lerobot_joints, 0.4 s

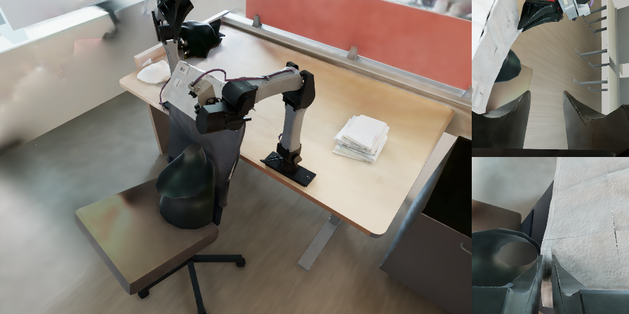R joints 165 90 97 -79 68 59, -242 -93 313, 13 92 -36, 98 -6 19, 9. L joints -123 67 128 -79 -11 -63, -113 128 517, -34 -89 -31, -57 -7 82, 35. Camera -783 -674 965, 53 44 -73, 63 -78 -1
{"right_j1.pos": 165.0, "right_j2.pos": 90.3, "right_j3.pos": 97.2, "right_j4.pos": -79.3, "right_j5.pos": 67.8, "right_j6.pos": 59.2, "right_grip.pos": 10, "left_j1.pos": -122.5, "left_j2.pos": 67.0, "left_j3.pos": 127.7, "left_j4.pos": -79.0, "left_j5.pos": -11.0, "left_j6.pos": -62.8, "left_grip.pos": 40}

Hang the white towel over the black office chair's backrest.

{"right_j1.pos": 164.9, "right_j2.pos": 88.9, "right_j3.pos": 84.9, "right_j4.pos": -78.8, "right_j5.pos": 71.3, "right_j6.pos": 56.5, "right_grip.pos": 0, "left_j1.pos": -112.2, "left_j2.pos": 67.2, "left_j3.pos": 131.6, "left_j4.pos": -82.4, "left_j5.pos": -4.0, "left_j6.pos": -59.7, "left_grip.pos": 40}
